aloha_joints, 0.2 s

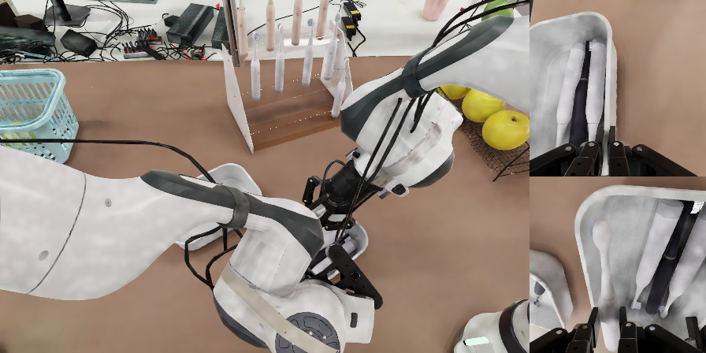R joints 28 -1 16 -155 83 146 17, 247 -169 112, -18 60 -78, -76 -59 -28, 23. L joints -86 44 -2 -95 49 143 -68, 121 -187 62, 46 -20 -86, -77 -57 -28, 8. Camera -111 -69 769, 59 -1 -80, -2 -100 0
[-1.492, 0.768, -0.027, -1.656, 0.862, 2.492, -1.179, 0.09, 0.490, -0.014, 0.287, -2.699, 1.455, 2.552, 0.289, 0.26]

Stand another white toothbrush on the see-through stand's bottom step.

[-1.492, 0.768, -0.027, -1.656, 0.861, 2.492, -1.179, 0.00, 0.491, -0.080, 0.287, -2.720, 1.469, 2.590, 0.155, 0.00]
